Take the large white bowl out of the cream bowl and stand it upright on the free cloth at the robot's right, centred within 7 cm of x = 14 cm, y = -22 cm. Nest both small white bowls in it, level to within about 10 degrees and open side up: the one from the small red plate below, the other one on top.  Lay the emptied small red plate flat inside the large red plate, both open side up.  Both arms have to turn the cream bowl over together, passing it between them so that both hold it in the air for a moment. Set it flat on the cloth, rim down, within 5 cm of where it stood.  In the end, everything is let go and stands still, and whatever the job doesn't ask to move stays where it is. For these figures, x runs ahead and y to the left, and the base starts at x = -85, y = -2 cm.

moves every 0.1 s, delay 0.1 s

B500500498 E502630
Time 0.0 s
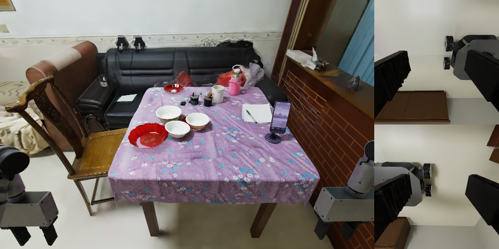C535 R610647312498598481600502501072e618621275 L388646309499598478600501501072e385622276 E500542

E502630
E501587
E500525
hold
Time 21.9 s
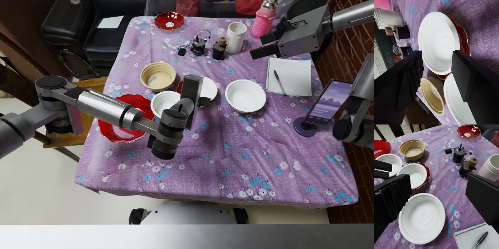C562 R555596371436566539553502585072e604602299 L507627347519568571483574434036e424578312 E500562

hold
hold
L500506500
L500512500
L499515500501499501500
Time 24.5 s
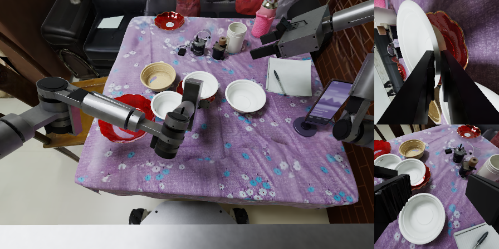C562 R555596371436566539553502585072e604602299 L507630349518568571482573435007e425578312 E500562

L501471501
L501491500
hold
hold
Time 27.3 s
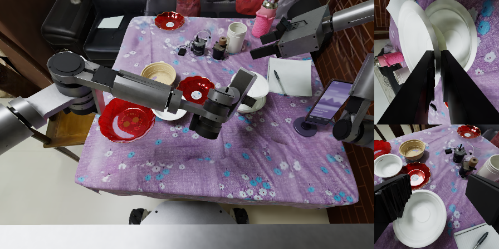C562 R555596371436566539553502585072e604602299 L547625345541571557456570444007e445561309 E500562

L500514500
L500515500501499500494e504501497
L500511500e505498497
L500507500
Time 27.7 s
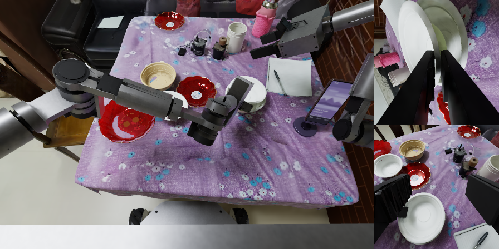C562 R555596371436566539553502585072e604602299 L547633345541571558457571444007e446563307 E500562

L500506500
L502501502500500500516
L503496504500500500516
L498496499500500500508
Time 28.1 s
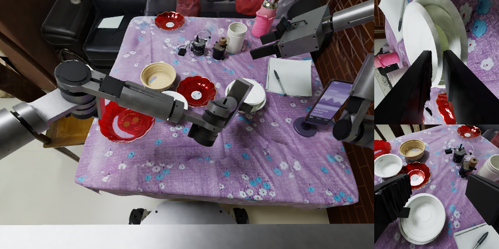C562 R555596371436566539553502585072e604602299 L547633346541570558457571444023e446563307 E500562

L493499492
L492500489
L495500493e498493504
L498486498500500500514e500484505
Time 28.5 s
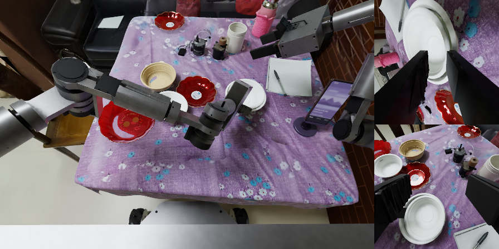C562 R555596371436566539553502585072e604602299 L545633342541571557457571444023e445561309 E500562

L499471501501500500514
L501466501
L501467500
L501480500
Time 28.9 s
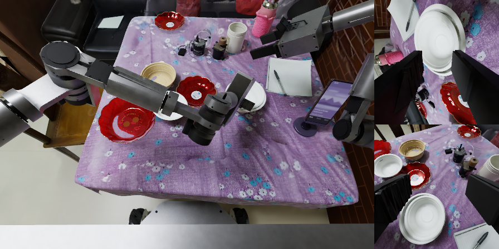C562 R555596371436566539553502585072e604602299 L545622342541570558457571444036e445556310 E500562

L501494501
hold
hold
L496502498499499501500e499500501
L485508494498495502500e497502502
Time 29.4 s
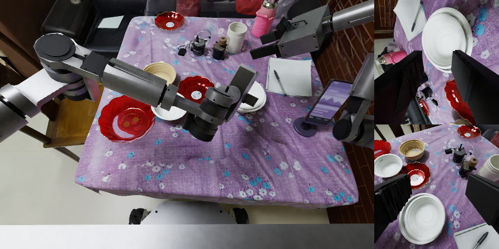C562 R555596371436566539553502585072e604602299 L545618342541570558457571444036e444553311 E500562

L470515490497491503500e494504503
L456519485496488504500e491505505
L445520482497485505500e489506506
L438518481498483505500e489508505
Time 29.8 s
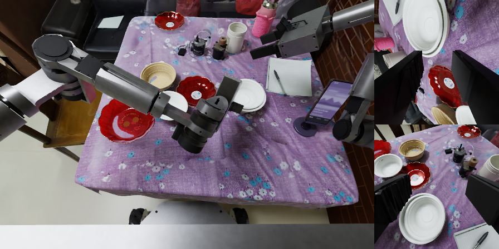C562 R555596371436566539553502585072e604602299 L530625337528575560464567435036e442555313 E500562

L434513481500483505500e488509505
L433507482502483505500e488509505
L435501484503485504500e488508505
L443497487504487503500e488507505
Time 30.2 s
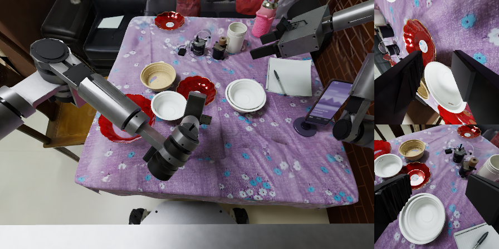C562 R555596371436566539553502585072e604602299 L498629329504574567479566428036e436558315 E500562

L452494490504489503500e491506503
L465493493504493502500e493505502
L480496497503496500500e495503502
L492499498e498501501
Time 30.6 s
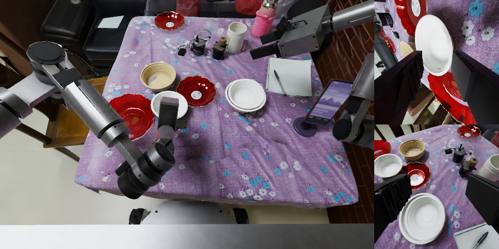C562 R555596371436566539553502585072e604602299 L483626326494571570486569429036e433560316 E500562

hold
hold
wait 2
L500506501
L500512501499500499500
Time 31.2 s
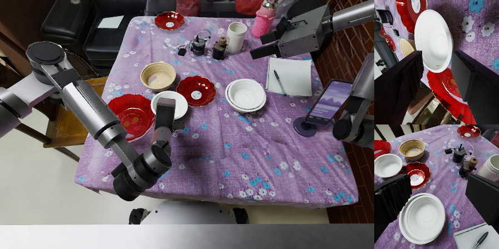C562 R555596371436566539553502585072e604602299 L482627325494571571487569429036e433561316 E500562

L500514500498500499500
L500513501498500499500
L499513503
L499513505e494512499
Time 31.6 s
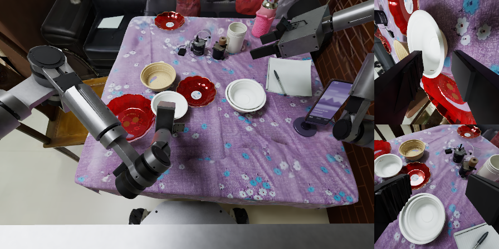C562 R555596371436566539553502585072e604602299 L482632326495572569488568428036e431563316 E500562

L499512505e494513498
L499512506
L499511509
L498509509
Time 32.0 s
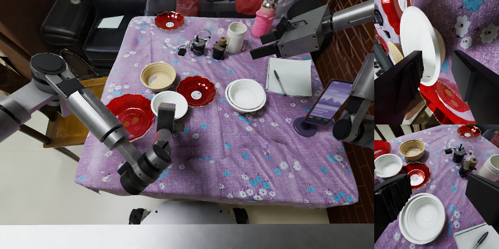C562 R555596371436566539553502585072e604602299 L482638329495572569488568428036e429567316 E500562

L499505505500500500464
L500501502500500500464
L500500500500500500489
L500500500500500500494
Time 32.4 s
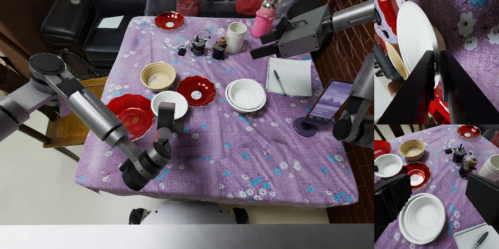C562 R555596371436566539553502585072e604602299 L481639330495572569488568428007e428567316 E500562

L500500500500500500494
L500500500500500500494
L500480500
L500459500
L502451501
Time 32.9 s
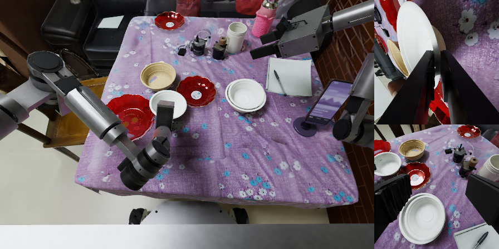C562 R555596371436566539553502585072e604602299 L481634330494573569488568427007e428565317 E500562

L502451500
L501471500e499493502
L501492501e498503500
hold
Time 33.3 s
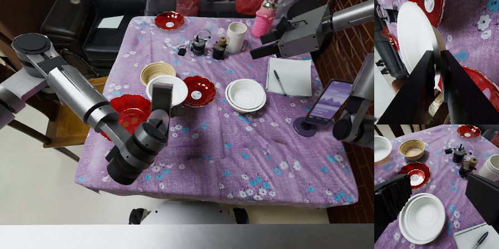C562 R555596371436566539553502585072e604602299 L481618330495572569488568428007e428558319 E500562

hold
hold
L505501500500501500494e502500499
L517504501498504499494e504500498
L533507503496508498494e507500497
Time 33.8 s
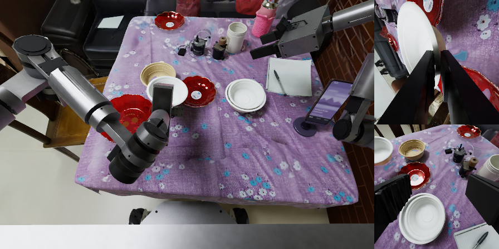C562 R555596371436566539553502585072e604602299 L484620331497573568486567427007e429559318 E500562

L548508506495511498494e510500496
L559506509496514497494e513500494
L567502512497516495494e513499494
L570497515498518494494e514499494
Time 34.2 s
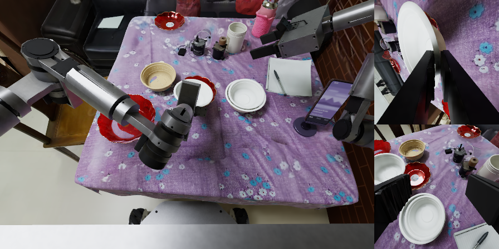C562 R555596371436566539553502585072e604602299 L505623334511577562475563426007e432559317 E500562

L568491517501519494494e513499493
L563487518503518494494e514500493
L556485517504516495494e513500493
L546484515505513496494e512500493
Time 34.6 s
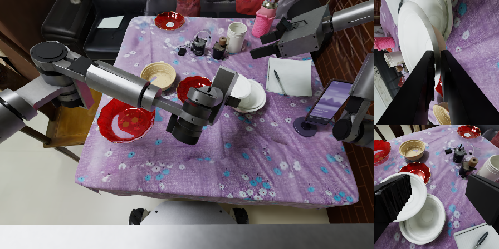C562 R555596371436566539553502585072e604602299 L533619341535574557461567437007e437559314 E500562

L534486511505510497494e509499495
L520492507503506498494e505500497
L507497503e501500499
hold
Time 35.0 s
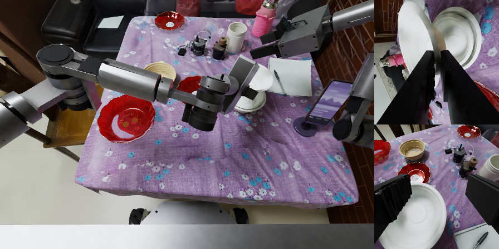C562 R555596371436566539553502585072e604602299 L546614345545570556456572446007e441559312 E500562

hold
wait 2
L502506500500499499494
L503511499
L503513498501498499494
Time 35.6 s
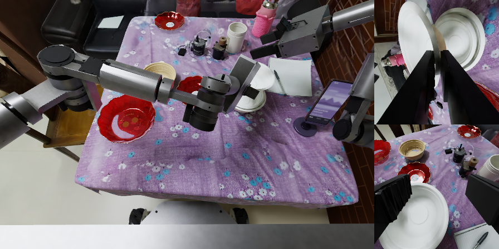C562 R555596371436566539553502585072e604602299 L547615345546569556457573446007e441559312 E500562

L502513499
L501514499e502500498
L500515500e501499499
L499514501
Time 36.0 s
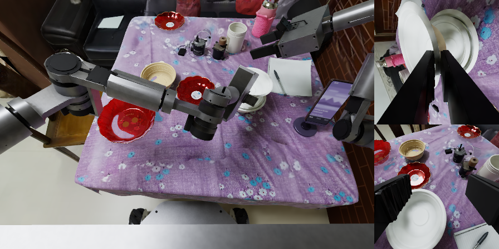C562 R555596371436566539553502585072e604602299 L548621344546568557459573446007e443562310 E500562

L499512500
L499513500
L500514500
L500515500
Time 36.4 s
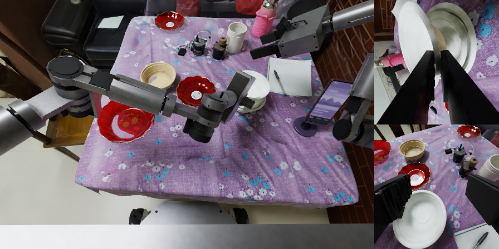C562 R555596371436566539553502585072e604602299 L547627345545568558459573446007e443564309 E500562

L500515500e502501498
L500513500e502499499
L499509500
L499507500
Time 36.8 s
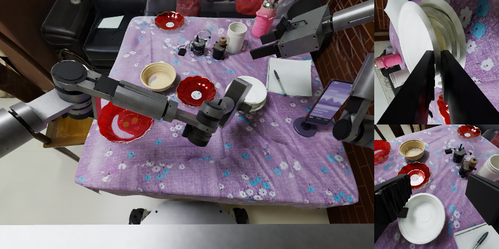C562 R555596371436566539553502585072e604602299 L547632345545568558459573446007e444565308 E500562

L502502502500500500516
L503496504500500501516
L498496498500500500508
L494498491
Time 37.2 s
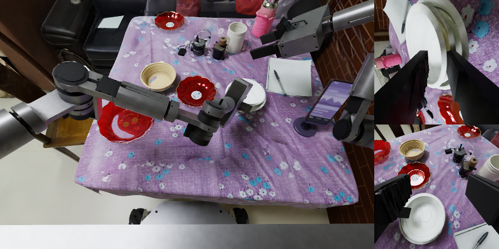C562 R555596371436566539553502585072e604602299 L548632345545568558458573446023e444565308 E500562

L492500488e495495506
L493500492e497494505
L497485498500501501514
L500472500500500500514
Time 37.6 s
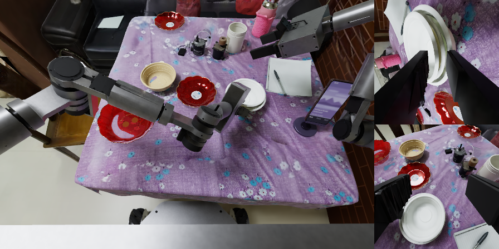C562 R555596371436566539553502585072e604602299 L545631341545569557458573446033e442562310 E500562

L501466501
L501467500
L501481500
L501494500
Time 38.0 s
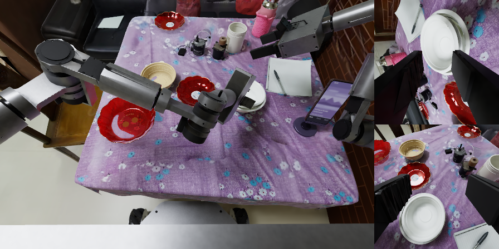C562 R555596371436566539553502585072e604602299 L546617342546568558459574446037e442556312 E500562

hold
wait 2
L492504502499496501500e499501500
L471513506496486502500e497504501
L449521509495475502500e494507502
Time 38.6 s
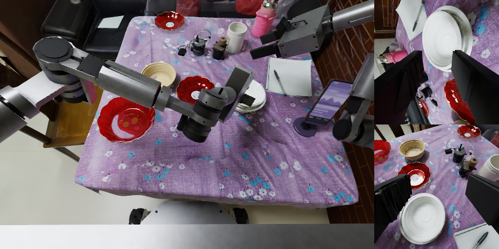C562 R555596371436566539553502585072e604602299 L540620343539570560464572441037e441556313 E500562

L434524509496469502500e492509503
L430520506497469502500e491510503
L438513503499473502500e492509502
L461507501501483501500e495506501
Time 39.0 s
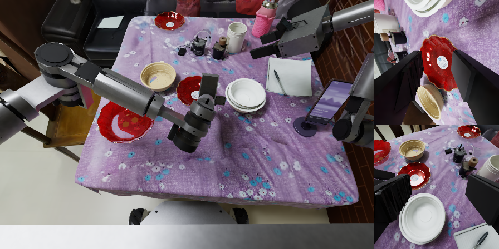C562 R555596371436566539553502585072e604602299 L511628346507573568493569428037e439559313 E500562

L486503500501494500500e498502500
L498501499
hold
hold
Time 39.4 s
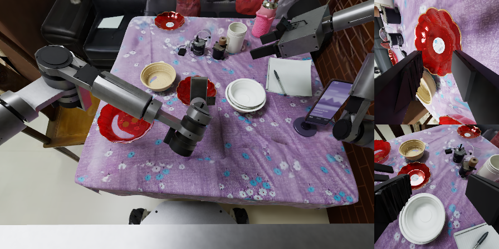C562 R555596371436566539553502585072e604602299 L508629346503573569497569427037e438561313 E500562

hold
L500506500
L500512499
L499515499
L499515499
L499514499
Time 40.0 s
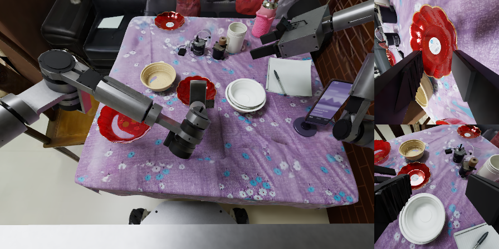C562 R555596371436566539553502585072e604602299 L507634346503573569497569427037e438563313 E500562

L499513498499500500500
L500513501
L500513504
L499512504
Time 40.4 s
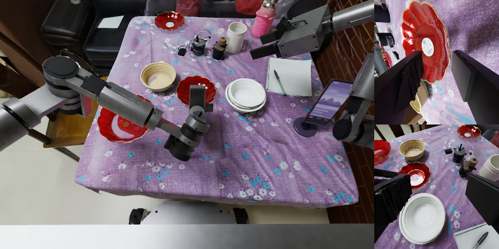C562 R555596371436566539553502585072e604602299 L507639346504573568497568427037e438566312 E500562

L500511506
L500511509
L500507506
L500504500500500500480
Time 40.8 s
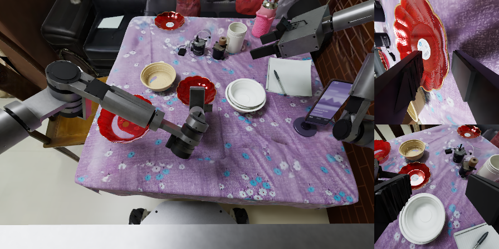C562 R555596371436566539553502585072e604602299 L507644349503573568497568427037e438568311 E500562

L500503497500501500480
L499504496500500500485
L499504495500500500490e503498499
L500503497500500500494e503497500
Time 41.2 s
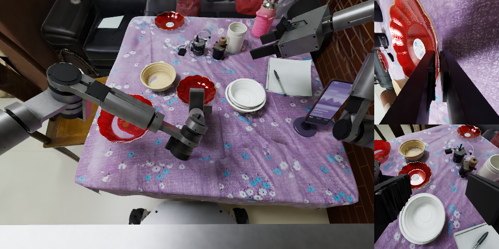C562 R555596371436566539553502585072e604602299 L507645348504573568496568427003e438568311 E500562

hold
hold
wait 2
L500479500
L500459500
